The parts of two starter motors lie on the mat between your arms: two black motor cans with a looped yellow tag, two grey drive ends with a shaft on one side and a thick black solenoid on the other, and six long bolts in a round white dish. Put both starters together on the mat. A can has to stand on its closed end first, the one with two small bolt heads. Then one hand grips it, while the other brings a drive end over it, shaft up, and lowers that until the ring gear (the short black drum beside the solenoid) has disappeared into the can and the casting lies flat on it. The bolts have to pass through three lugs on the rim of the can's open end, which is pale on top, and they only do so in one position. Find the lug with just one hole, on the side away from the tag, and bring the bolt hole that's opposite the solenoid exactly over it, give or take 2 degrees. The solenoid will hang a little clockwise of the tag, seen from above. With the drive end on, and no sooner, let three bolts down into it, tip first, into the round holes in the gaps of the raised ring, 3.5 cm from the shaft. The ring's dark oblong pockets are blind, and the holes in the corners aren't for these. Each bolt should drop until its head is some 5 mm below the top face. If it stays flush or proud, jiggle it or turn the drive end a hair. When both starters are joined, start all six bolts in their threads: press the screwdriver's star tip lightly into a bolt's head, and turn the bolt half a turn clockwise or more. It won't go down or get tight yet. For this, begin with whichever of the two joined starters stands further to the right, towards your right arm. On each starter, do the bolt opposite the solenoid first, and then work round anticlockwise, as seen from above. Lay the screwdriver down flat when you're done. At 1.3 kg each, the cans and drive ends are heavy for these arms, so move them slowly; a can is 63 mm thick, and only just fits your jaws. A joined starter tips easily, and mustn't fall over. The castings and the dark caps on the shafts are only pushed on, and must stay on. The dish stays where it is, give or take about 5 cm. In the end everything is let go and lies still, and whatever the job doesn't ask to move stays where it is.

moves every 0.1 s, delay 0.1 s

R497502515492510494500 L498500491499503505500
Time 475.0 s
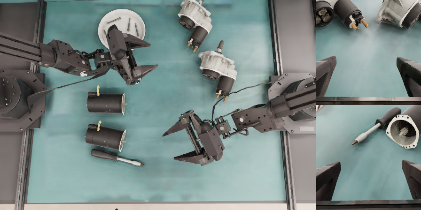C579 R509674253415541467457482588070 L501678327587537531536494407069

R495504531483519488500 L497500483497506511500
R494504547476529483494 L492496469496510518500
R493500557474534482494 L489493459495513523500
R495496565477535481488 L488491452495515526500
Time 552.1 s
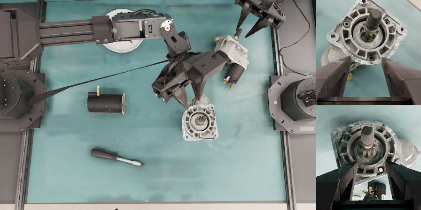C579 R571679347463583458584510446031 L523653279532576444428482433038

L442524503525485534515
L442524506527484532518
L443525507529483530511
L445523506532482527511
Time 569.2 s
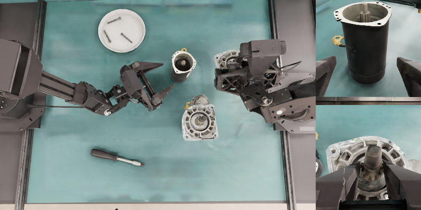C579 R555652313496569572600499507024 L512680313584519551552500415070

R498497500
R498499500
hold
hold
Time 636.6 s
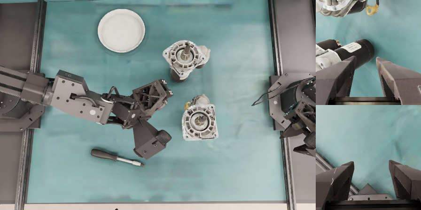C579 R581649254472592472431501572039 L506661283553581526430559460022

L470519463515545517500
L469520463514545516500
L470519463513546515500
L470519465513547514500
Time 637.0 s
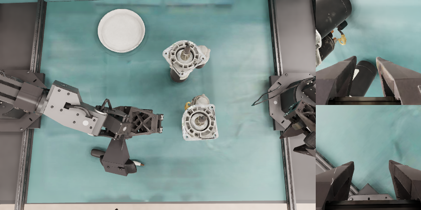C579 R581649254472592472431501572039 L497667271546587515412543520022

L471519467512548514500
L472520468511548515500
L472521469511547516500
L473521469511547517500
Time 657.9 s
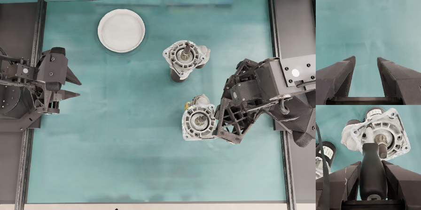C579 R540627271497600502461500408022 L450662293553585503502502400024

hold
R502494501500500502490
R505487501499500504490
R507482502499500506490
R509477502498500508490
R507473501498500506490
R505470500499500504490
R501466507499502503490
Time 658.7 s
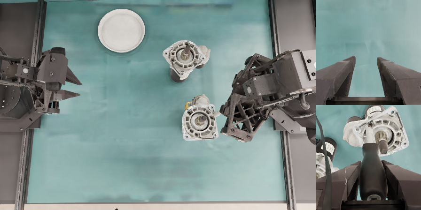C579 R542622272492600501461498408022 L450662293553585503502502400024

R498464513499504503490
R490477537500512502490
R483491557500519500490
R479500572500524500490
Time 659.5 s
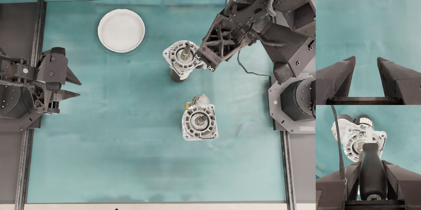C579 R533616302495600504431499428022 L450662293553585503502502400024

R492518517499505501490
R496512503
R499505500
hold
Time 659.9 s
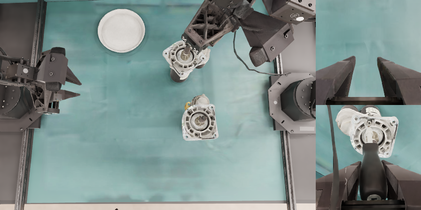C579 R530621309495600504426499433022 L450662293553585503502502400024

hold
R501498499
hold
R501498500
R501498500
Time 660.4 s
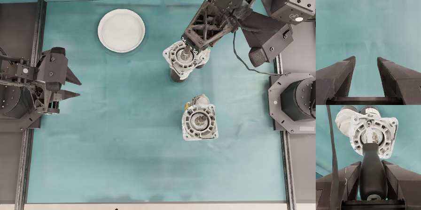C579 R530622309495600503426499433022 L450662293553585503502502400024

R501498500
R501497500
R501498500
R501498500
R501498500
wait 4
R500506500500501499490
R500512500
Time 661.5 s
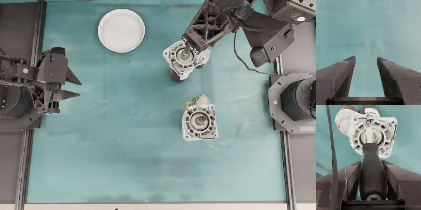C579 R530622309495600503426498433022 L450662293553585503502502400024

R500510500
R500505500
hold
hold
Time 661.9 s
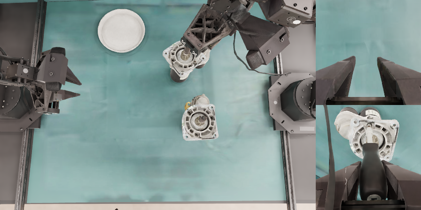C579 R530624309495600503426499433022 L450662293553585503502502400024

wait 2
R500501500500500499490
R499503500
R499505500
R498506500
R498506499499511498490
R499504497498522498490
R499504497497528498490
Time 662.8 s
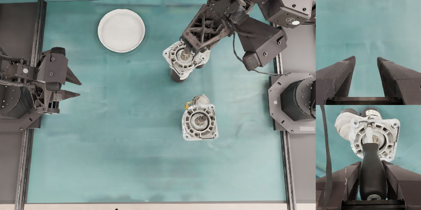C579 R530625309496600503420499440022 L450662293553585503502502400024

R499504498498529499490
R498503501499530500490
R497503503500531500490
R497504502501508499490
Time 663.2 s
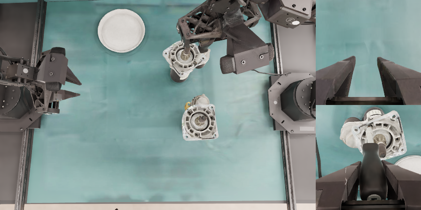C579 R529625308497600503403498475022 L450662293553585503502502400024

R498503501501485499490
R498503499501460499490
R498503498501445499490
R497506498500462498490
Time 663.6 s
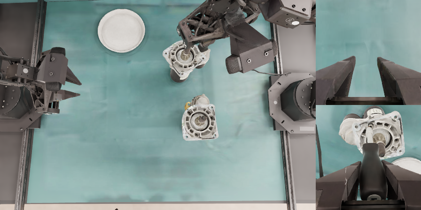C579 R529625309497600504412499452022 L450662293553585503502502400024

R496508498499484497490
R496508499499496498490
R496507499
R496507499
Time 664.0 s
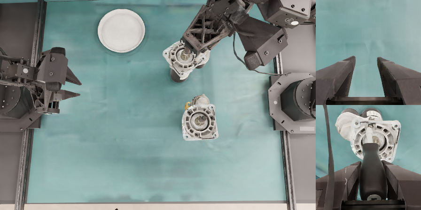C579 R530625309496600503425499434022 L450662293553585503502502400024

R497507499
R497507499
R497507499
R497506499
R498507499
R497506499
R498506500
R497506499
R498506499
R498506499
R498506499
R498506499
R498505499
R499502499
R498502499499517500490
R497503500499534501490
R496503499498541501490
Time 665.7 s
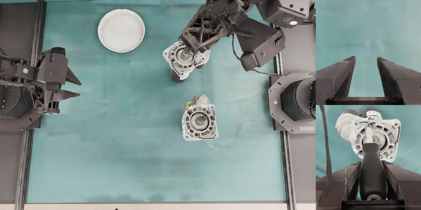C579 R529626309497600503418499443022 L450662293553585503502502400024

R498502500498540501490
R498502499499510500490
R498502499500481500490
R499501499501462500490
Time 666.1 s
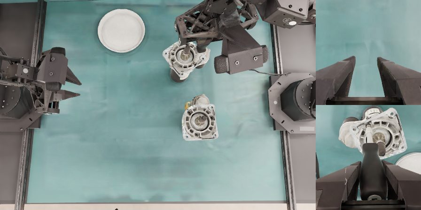C579 R528626308497600503405498470022 L450662293553585503502502400024

R500501500502456499490
R500501500501472499490
R500502500501489499490
hold
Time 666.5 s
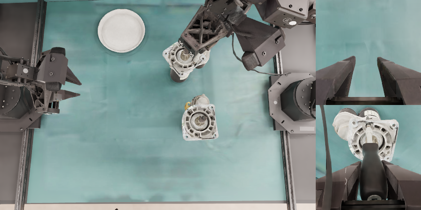C579 R529626309496600503425498434022 L450662293553585503502502400024

hold
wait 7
R501501499499511499490
R502501498498522499490
R502501499498530499490
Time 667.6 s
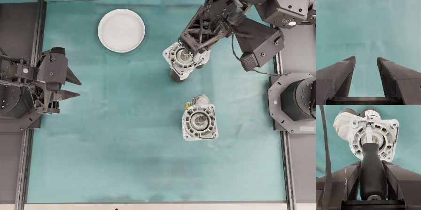C579 R529626309496600503421499439022 L450662293553585503502502400024

R501500499498531499490
R500500501499526500490
R499499501500520501490
R500498500500497501490
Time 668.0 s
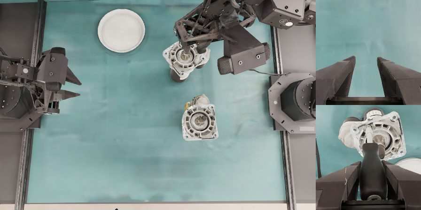C579 R528627308499600503405500469022 L450662293553585503502502400024

R500498499500477501490
R500498499500465501490
R500498500501463501490
R499500500500477501490
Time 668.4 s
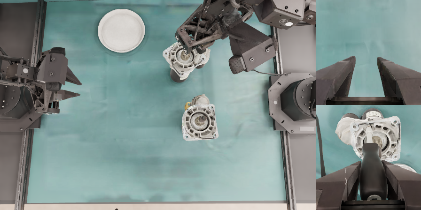C579 R529627309498600503417500444022 L450662293553585503502502400024

R499502500500491500490
R499502500
hold
hold
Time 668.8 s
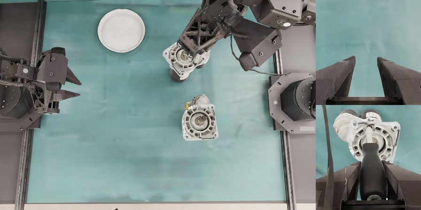C579 R529628309498600503426500433022 L450662293553585503502502400024

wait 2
R502493499500500502490
R505487499500500504490
R506480499501500506490
R508475498501500508490
R507470498501500506490
R505468498501500504490
R501462493501498504490
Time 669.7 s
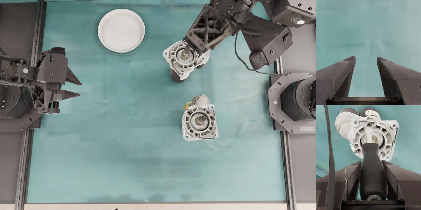C579 R531623308495600503426498433022 L450662293553585503502502400024

R499459487502496505490
R495471464502489504490
R492483444503483504490
R489490428502479504490
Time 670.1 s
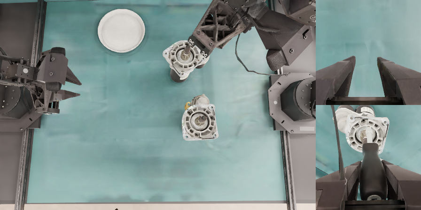C579 R530613302492600505431498427022 L450662293553585503502502400024

R489490422500478504490
R488491422498479506490
R487491423497479508490
R503502436498481501490
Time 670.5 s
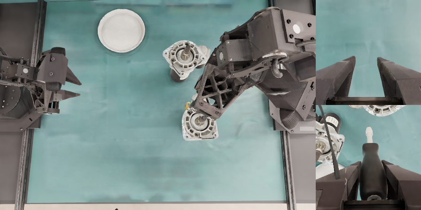C579 R527613277488599503453497412022 L450662293553585503502502400024

R519513447499483494490
R517522470500490493490
R508527486501495495490
R502515496
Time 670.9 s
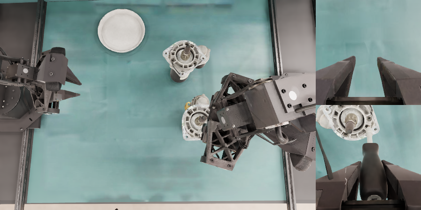C579 R530619261493600501469499405022 L450662293553585503502502400024

R501504499
R502498499
R501496499
R502495499
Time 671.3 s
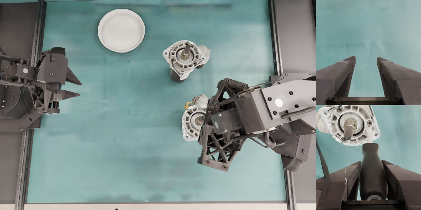C579 R530622260495600501470500405022 L450662293553585503502502400024

R502495499
R501496499
R501496499
R501496500
R501496500
R501498500
hold
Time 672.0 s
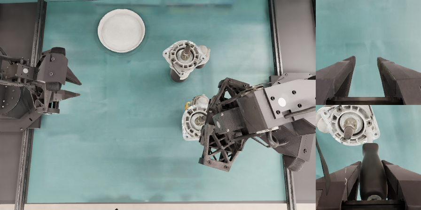C579 R531622260494600501470499405022 L450662293553585503502502400024

hold
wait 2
R499505499
R498509499500500499490
R498513499500500498490
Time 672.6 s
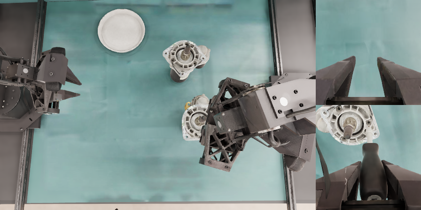C579 R530622260493600501470499405022 L450662293553585503502502400024

R499516499501500497490
R499512499
R499509500
R499508500
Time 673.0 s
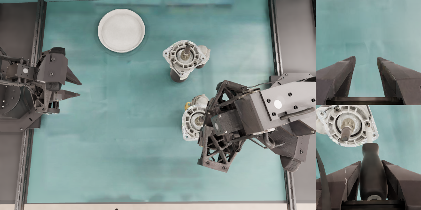C579 R530624260494600500470498405022 L450662293553585503502502400024

R499508500
R499508500
R499508500
R499508501
R499508500501501497490
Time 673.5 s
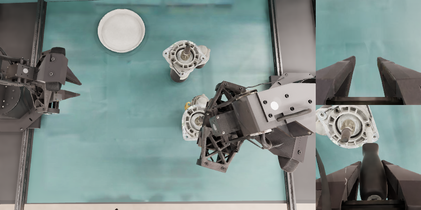C579 R530625260495600501470499405022 L450662293553585503502502400024

R498507500
R498507500
R498504500500515499490
R499503500500530499490
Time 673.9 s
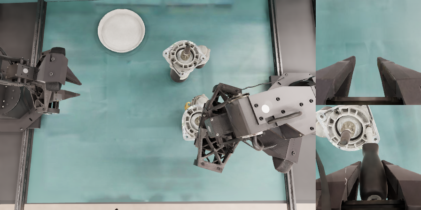C579 R530627259497600502468500405022 L450662293553585503502502400024

R499502501500539499490
R499502500500541499490
R499502500500541499490
R499503500500541499490
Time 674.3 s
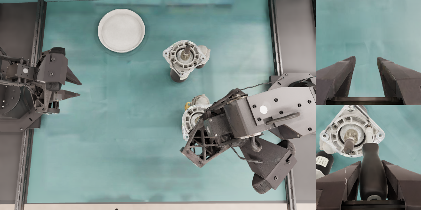C579 R528627259498600503428501431022 L450662293553585503502502400024

R499502500499541499490
R499502500499541499490
R499502500500525499490
R500501499500510500490
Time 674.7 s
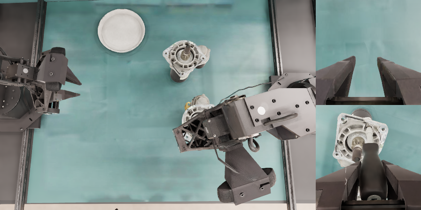C579 R527628258500600503404501473022 L450662293553585503502502400024

hold
hold
hold
hold
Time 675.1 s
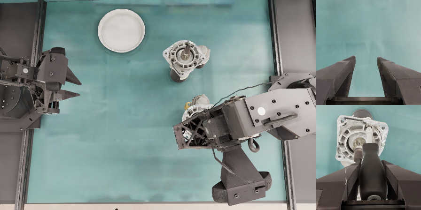C579 R527628258500600504403501478022 L450662293553585503502502400024

R500502500500525499490
R500502500500549499490
R500502500500562499490
R499502500499563500490
